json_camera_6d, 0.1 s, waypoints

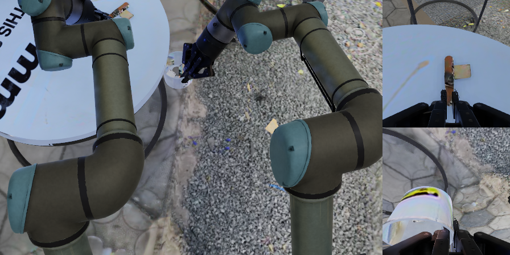R -18 -142 1369, -53 64 56, 54 76 -35, 7. L -240 -307 1335, 36 -7 93, 73 64 -23, 10. Camera 1655, 0 -38 -93
{"right": {"position": [-0.018, -0.142, 1.369], "rotation": [0.653, -0.116, 0.749, 0.542, 0.762, -0.355], "gripper": 0.007}, "left": {"position": [-0.240, -0.307, 1.335], "rotation": [0.580, -0.765, -0.281, 0.733, 0.640, -0.230], "gripper": 0.010}}

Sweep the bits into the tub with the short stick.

{"right": {"position": [-0.018, -0.142, 1.369], "rotation": [0.653, -0.116, 0.749, 0.543, 0.761, -0.355], "gripper": 0.000}, "left": {"position": [-0.213, -0.281, 1.326], "rotation": [0.583, -0.762, -0.282, 0.728, 0.644, -0.235], "gripper": 0.000}}
